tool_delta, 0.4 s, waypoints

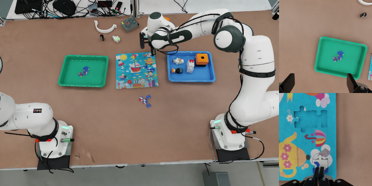R 87 1059 805, 1 100 -1, -5 1 100, 5. L -513 570 743, -4 100 0, 99 4 14, 90. Camera 1076, -1 91 41, 100 1 0

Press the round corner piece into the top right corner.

R506470479499501501514
